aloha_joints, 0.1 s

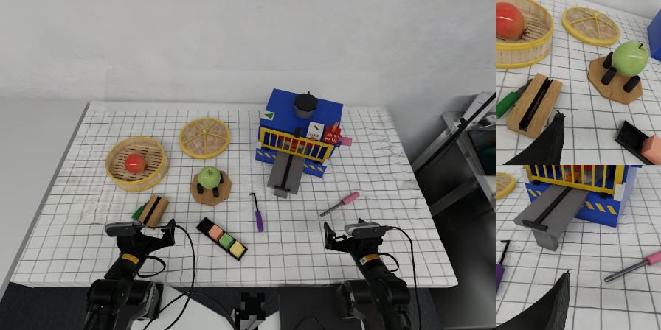R joints 3 10 -12 8 35 -7, 171 -274 178, 87 12 -48, 11 -99 -4, 100. L joints -5 10 -13 -7 35 -8, 170 268 176, 86 -14 -48, -3 -97 25, 100. Camera -104 22 910, 55 -2 -84, 0 -100 2
[-0.089, 0.166, -0.220, -0.130, 0.606, -0.146, 1.00, 0.049, 0.183, -0.214, 0.146, 0.604, -0.120, 1.00]

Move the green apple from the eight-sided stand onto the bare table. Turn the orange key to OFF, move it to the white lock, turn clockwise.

[-0.166, 0.467, -0.628, -0.043, 0.877, -0.082, 1.00, 0.015, 0.485, -0.623, 0.071, 0.881, -0.057, 1.00]
